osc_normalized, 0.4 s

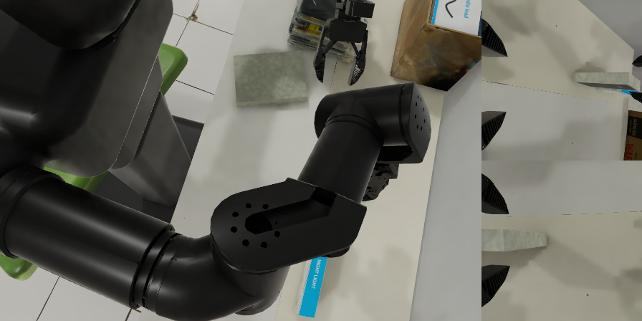R 455 -16 185, 1 -9 -100, 100 -1 1, 59. L 393 252 129, 13 -76 -64, -98 -18 1, 64. Camera 297 -231 969, -8 27 -96, 96 28 0

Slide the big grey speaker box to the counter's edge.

[-0.045, -0.193, 0.125, 0.228, 0.003, 0.000, -0.27, -0.076, -0.005, -0.061, 0.140, 0.095, 0.303, -0.62]
